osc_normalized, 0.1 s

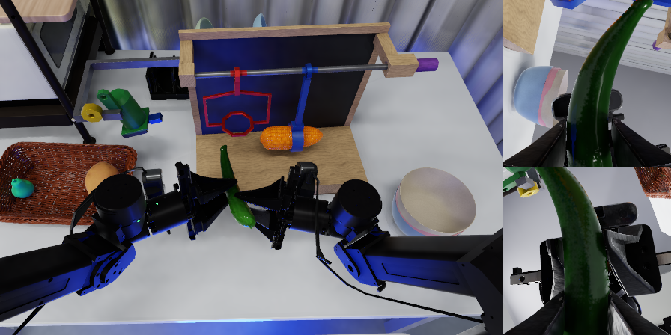R 259 -5 189, 18 98 5, -40 12 -91, 24. L 290 12 180, 42 -90 -10, 22 -1 98, 29. Camera -4 -4 699, 55 -4 -84, -3 -100 3

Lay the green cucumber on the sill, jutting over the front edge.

[0.000, 0.000, 0.000, 0.000, 0.000, 0.000, 0.68, 0.000, 0.000, 0.000, 0.000, 0.000, 0.000, -0.05]
